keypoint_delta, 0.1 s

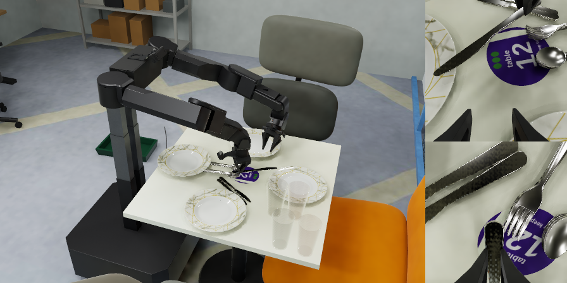R 121 1158 1470, -3 100 2, -16 -3 99, 11. L 252 1125 1588, -36 71 -61, -86 0 50, 36. Camera 1221, 0 56 83, 100 0 0

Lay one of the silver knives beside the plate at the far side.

R521492499509500508503501483 L500500500496500502504500498
